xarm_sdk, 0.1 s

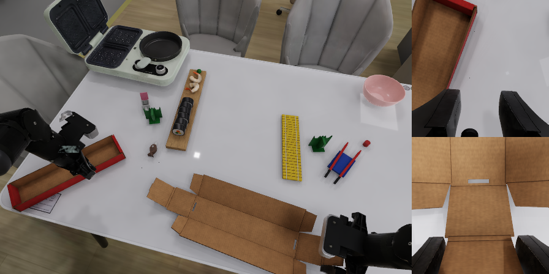R 268 -255 64, 11 27 -96, 99 -13 7, 59. L 323 358 131, 19 -8 -98, -44 -90 -1, 29. Camera 105 -3 695, 54 12 -83, 22 -97 0
right.set_servo_cartesian([268.0, -255.0, 64.3, 175.6, -16.5, 83.5])
right.set_gripper_position(602)
left.set_servo_cartesian([323.1, 357.7, 131.2, -179.5, -12.1, -26.1])
left.set_gripper_position(293)

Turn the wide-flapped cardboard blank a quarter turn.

right.set_servo_cartesian([274.8, -218.5, 47.2, 180.1, -20.0, 87.4])
right.set_gripper_position(557)
left.set_servo_cartesian([323.0, 356.4, 130.9, -179.7, -12.1, -26.0])
left.set_gripper_position(306)
